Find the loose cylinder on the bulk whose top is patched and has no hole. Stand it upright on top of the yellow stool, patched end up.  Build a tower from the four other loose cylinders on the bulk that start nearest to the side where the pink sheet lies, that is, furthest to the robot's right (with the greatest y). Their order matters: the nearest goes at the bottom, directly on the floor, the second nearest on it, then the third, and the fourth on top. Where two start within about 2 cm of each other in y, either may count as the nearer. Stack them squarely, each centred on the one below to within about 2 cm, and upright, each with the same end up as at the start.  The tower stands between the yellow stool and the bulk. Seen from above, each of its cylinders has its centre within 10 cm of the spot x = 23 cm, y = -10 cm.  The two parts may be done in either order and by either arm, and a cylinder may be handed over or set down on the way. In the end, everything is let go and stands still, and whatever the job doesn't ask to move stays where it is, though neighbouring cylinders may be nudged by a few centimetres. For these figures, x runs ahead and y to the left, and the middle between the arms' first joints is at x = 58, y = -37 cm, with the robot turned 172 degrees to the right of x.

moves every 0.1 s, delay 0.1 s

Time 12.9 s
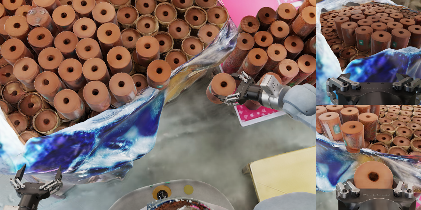C575 R554785341440569540555500583079e647682252 L413771278502559581600501496104e458732140

R508531481499508500490
R509534483499509500490
R506532484499508500490
R507534485499508500490
R507535488500509500490
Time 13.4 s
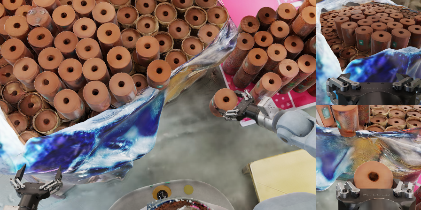C575 R558800334447569549568500573079e646686252 L413771278502559581600501496104e458732140

R507536488500508500490
R506535489500508500490e497530491
R507536491500509499490e496534488
R506536491499509500490
R505536493500509500490
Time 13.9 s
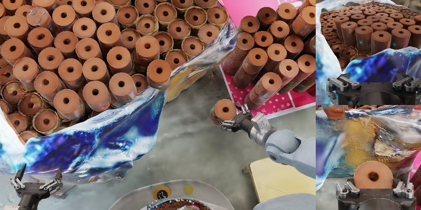C575 R561818329456570557579501561079e645700249 L413771278502559581600501496104e458732140

R506536495500509500490
R505536493499508500490
R505536495500508499490
R504537496501509499490
R504537494500509500490
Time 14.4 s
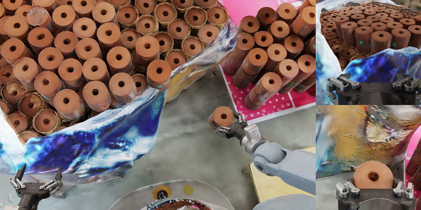C575 R563835328465569563588501548079e640716245 L413771278502559581600501496104e458732140

R504537495500508499490
R505537497500509499490e480534484
R503536497500508500490e478533484
R505536498500509499490
R506537499500509499490
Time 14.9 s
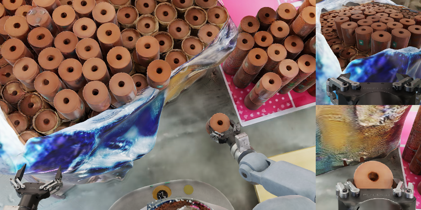C575 R564854326476570568594501533079e630734239 L413771278502559581600501496104e458732140

R503535500500508500490
R504534501501509499490
R504536501501509499490e468529492
R501535501500508499490
R505534501500507499490
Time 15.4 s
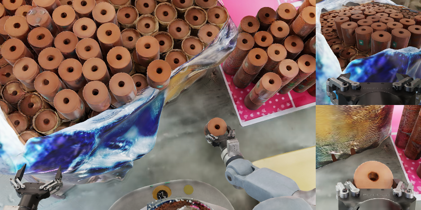C575 R564872325487570570599501517079e616748235 L413771278502559581600501496104e458732140

R505530502501505499490
R505526502500504499490
R504521501500503499490
R503513502
R502511501
